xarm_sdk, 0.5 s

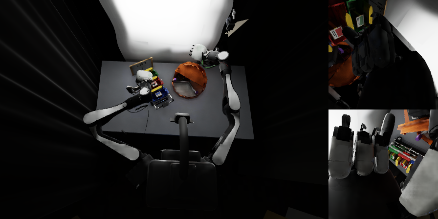R 669 -168 231, 14 -7 -99, -50 -87 -1, 53, tips 29 115 76, 32 37 83, 25 75 10, 40 75 -2, 55 74 -17. L 440 190 210, 8 -38 -92, 98 20 1, 43, tips 33 -108 71, 35 -40 73, 16 -73 11, 30 -72 -4, 44 -72 -18. Camera -34 59 1192, 31 0 -95, 5 -100 2
right.set_servo_cartesian([668.8, -167.5, 230.5, -179.5, -8.9, -30.0])
right.set_gripper_position(471)
right.move_thumb(29.1, 115.0, 76.3)
right.move_index(32.3, 36.8, 82.6)
right.move_middle(24.9, 74.9, 9.9)
right.move_ring(40.1, 74.7, -1.7)
right.move_little(55.0, 74.2, -17.5)
left.set_servo_cartesian([440.4, 190.3, 210.0, 179.5, 23.2, 101.1])
left.set_gripper_position(381)
left.move_thumb(33.5, -108.4, 71.2)
left.move_index(34.5, -40.1, 73.5)
left.move_middle(16.3, -72.8, 11.0)
left.move_ring(30.5, -72.4, -3.5)
left.move_little(44.0, -71.9, -17.7)

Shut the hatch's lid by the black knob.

right.set_servo_cartesian([667.5, -162.8, 196.2, -179.8, -8.9, -30.1])
right.set_gripper_position(533)
right.move_thumb(29.2, 114.7, 76.3)
right.move_index(32.3, 37.0, 82.6)
left.set_servo_cartesian([440.6, 190.3, 210.0, 179.5, 23.2, 101.2])
left.set_gripper_position(428)
left.move_thumb(33.6, -107.7, 71.1)
left.move_index(34.6, -40.9, 73.2)
